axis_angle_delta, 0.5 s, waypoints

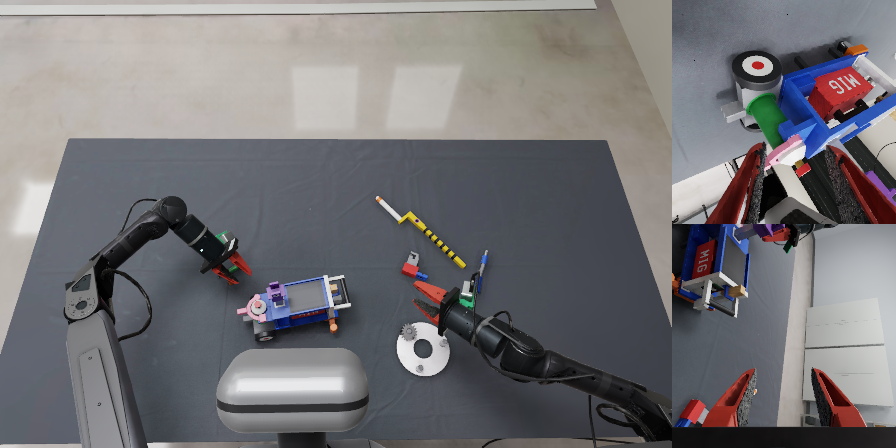R 353 -226 291, 65 68 -35, 39 10 91, 50. L 457 175 143, -42 -61 -67, 30 -79 53, 39. Camera 65 -30 1208, 45 -3 -89, -3 -100 2

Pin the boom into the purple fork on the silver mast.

right position: 0.0 0.0 0.0; rotation: -0.95 0.11 0.29 0.1; gripper: 5.1
left position: 3.2 2.0 -3.6; rotation: 0.23 -0.58 -0.78 35.3; gripper: 3.9
